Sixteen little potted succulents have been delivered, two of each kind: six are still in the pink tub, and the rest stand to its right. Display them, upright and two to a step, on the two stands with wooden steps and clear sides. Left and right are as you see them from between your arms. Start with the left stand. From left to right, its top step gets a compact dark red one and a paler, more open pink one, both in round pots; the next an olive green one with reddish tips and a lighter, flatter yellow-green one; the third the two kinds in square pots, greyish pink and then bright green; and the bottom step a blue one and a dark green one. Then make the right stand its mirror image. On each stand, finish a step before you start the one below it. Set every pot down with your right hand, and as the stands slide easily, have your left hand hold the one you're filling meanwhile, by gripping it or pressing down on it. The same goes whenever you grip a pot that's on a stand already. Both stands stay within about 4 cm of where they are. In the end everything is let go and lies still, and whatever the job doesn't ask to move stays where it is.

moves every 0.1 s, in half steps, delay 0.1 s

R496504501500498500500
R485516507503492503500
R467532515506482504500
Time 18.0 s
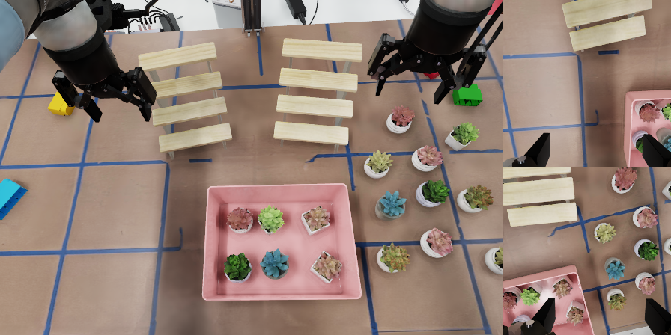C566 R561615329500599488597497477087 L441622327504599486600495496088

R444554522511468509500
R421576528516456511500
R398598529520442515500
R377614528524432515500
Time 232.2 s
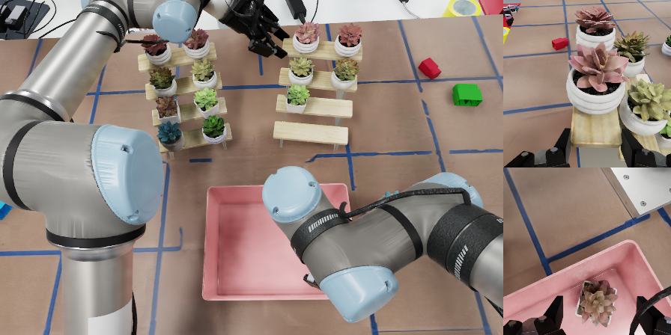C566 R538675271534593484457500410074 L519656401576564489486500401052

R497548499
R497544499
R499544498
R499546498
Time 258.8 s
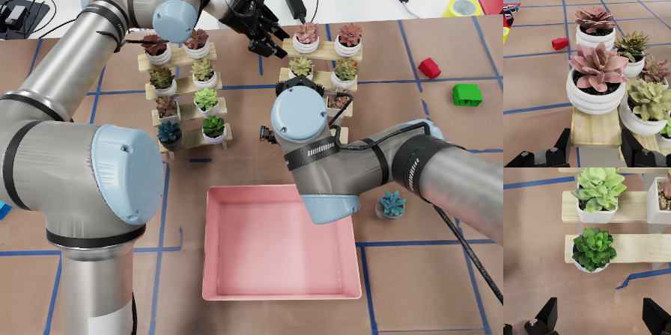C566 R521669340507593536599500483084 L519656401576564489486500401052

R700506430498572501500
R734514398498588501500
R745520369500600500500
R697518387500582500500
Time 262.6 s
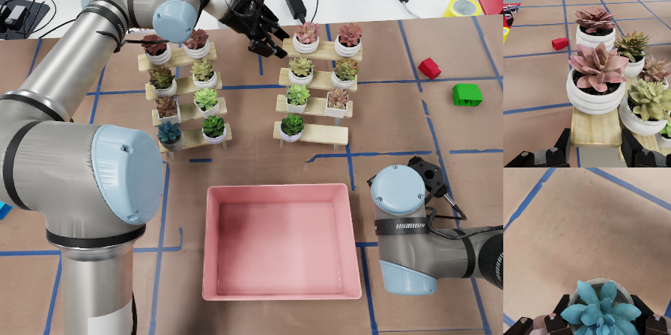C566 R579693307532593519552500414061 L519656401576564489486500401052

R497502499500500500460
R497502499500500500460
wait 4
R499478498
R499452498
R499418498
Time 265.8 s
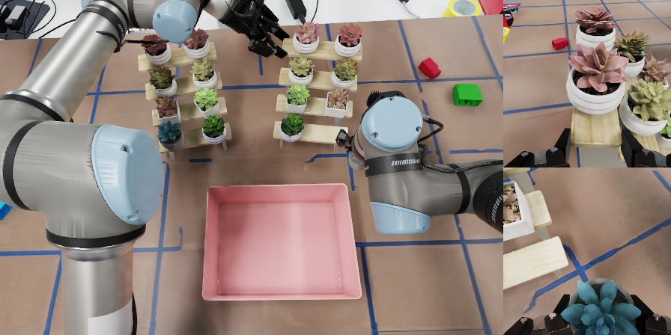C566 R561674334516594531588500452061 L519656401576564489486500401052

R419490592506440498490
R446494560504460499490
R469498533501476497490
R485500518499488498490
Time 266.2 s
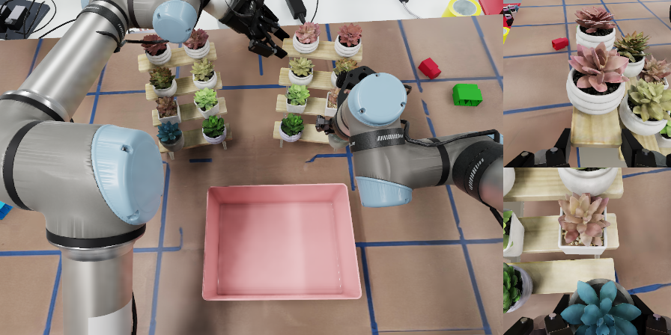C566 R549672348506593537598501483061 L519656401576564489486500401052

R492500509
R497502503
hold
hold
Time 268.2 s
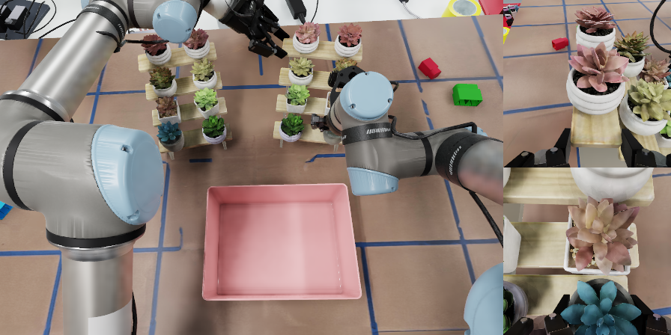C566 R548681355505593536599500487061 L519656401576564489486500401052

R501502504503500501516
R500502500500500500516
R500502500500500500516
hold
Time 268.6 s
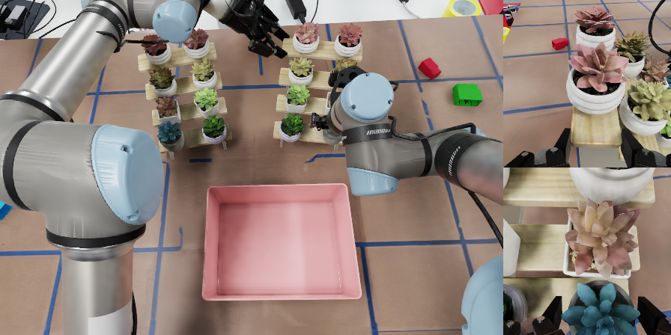C566 R548681356505593537599500487076 L519656401576564489486500401052

hold
hold
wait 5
L500500500500500500521
L500500500500500500521
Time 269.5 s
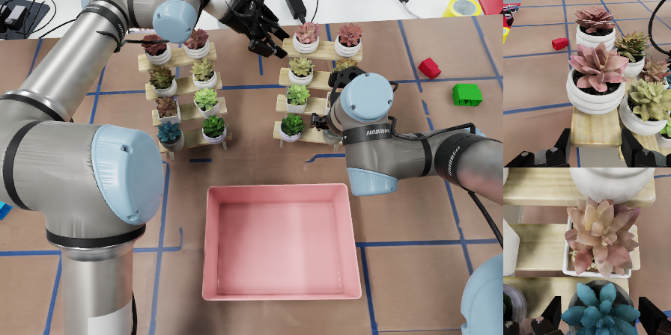C566 R548681356505593537599500487077 L519656401576564489486500401052

L500500500500500500521
L500500500500500500521
L500500500500500500521
L500500500500500500506
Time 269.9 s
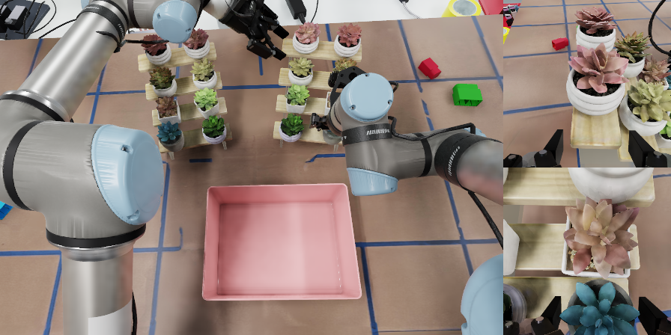C566 R548681356505593537599500487077 L519656401576564489486500401069

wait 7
R498476488 L490480501
R496454476 L480460502
R495426459 L464432506
R495406445 L451408510
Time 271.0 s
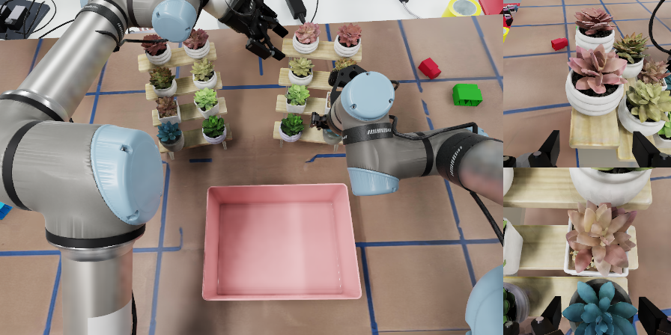C566 R548679355505593537599500487077 L519655401576564489485499401072

R494390437 L442392510
R493382433 L438384510
R492378431500500500510 L436380510500500500508
R491376429500500500510 L435378509500500500508
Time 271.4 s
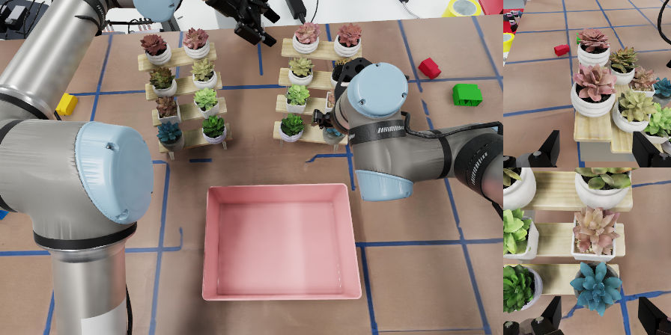C566 R547666348505593537599500487077 L513643402576564489486500401072

R495406445500500500510 L450406508500500500508
R496436461500500500510 L466436505502500499508
R498464475498500501505 L478462503503500501505
R500484487 L488480502
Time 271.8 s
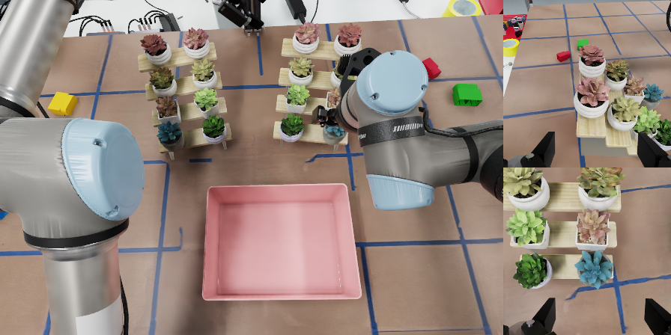C566 R546654342505593538599500487087 L507632403576564488485499401080

R500494494 L492488502
L494492502
R499504504 L496494501
R500506506
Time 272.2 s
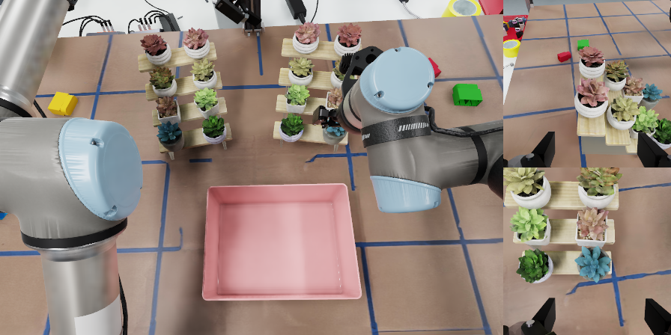C566 R546652340505593537599500487087 L506630403576564489485500401080

R500506506
R501508504
R501506504
hold
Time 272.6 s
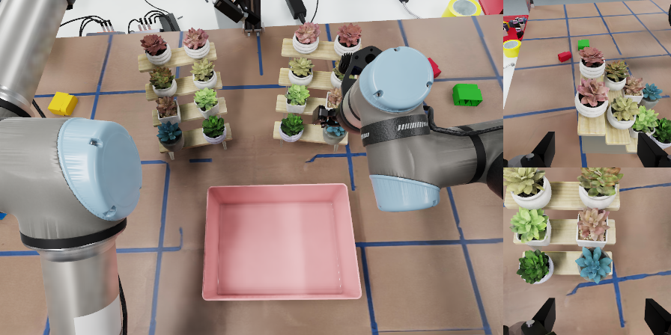C566 R546652340505593537599500487087 L505630403576565489485500401080

hold
hold
hold
hold
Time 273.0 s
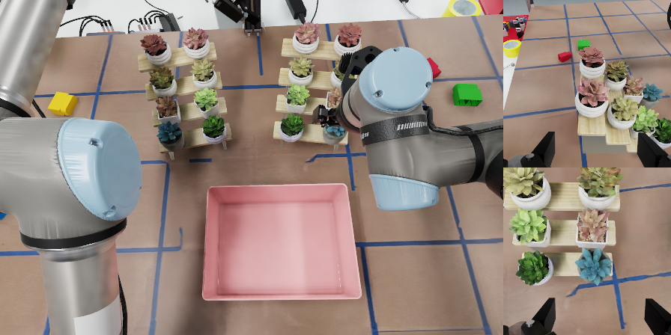C566 R546653341505593537599500487087 L505630403576565489485501401080

hold
hold
hold
hold
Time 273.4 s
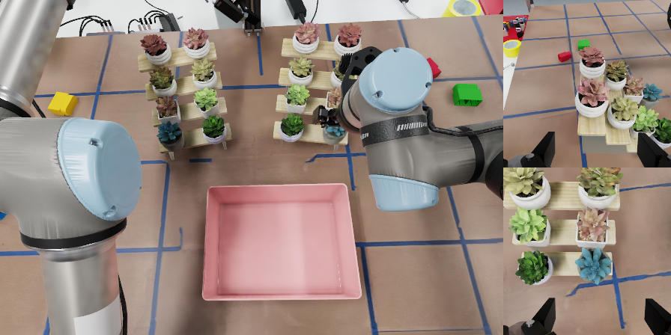C566 R546653341505593537599500487087 L505630403576565489485500401080

hold
hold
hold
hold
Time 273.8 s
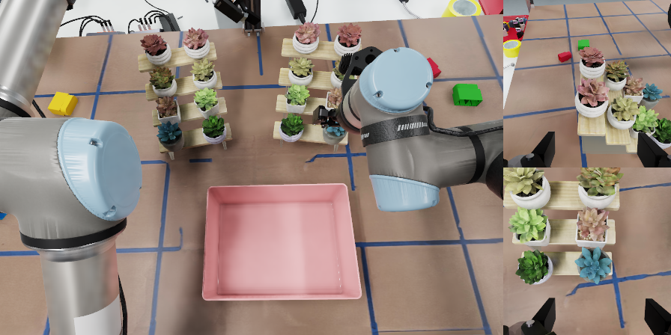C566 R546653341505593537599500487087 L505630403576565489485500401080

hold
hold
hold
hold
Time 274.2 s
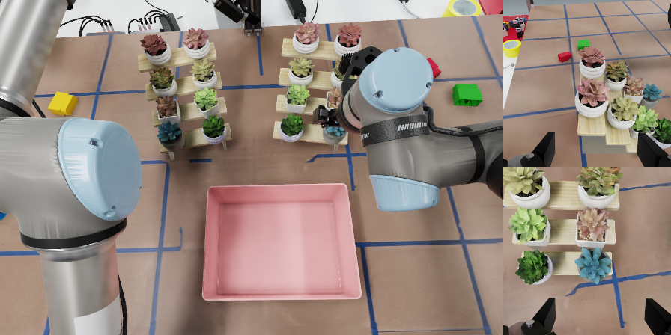C566 R546653341505593537599500487087 L505630403576565489486500401080

done
